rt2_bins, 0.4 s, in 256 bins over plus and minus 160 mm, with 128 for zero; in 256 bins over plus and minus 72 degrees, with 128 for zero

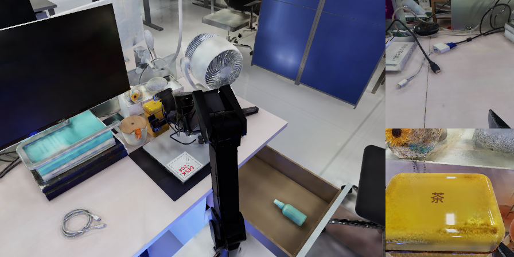R 485 -458 320, 92 0 -38, -1 -100 0, 87. L 241 283 339, 98 -9 -19, -9 -100 -1, 87. Camera -155 -34 921, 55 -51 -67, -68 -73 0

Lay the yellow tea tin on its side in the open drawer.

0 143 128 121 128 128 128 1 128 128 128 128 128 128 0
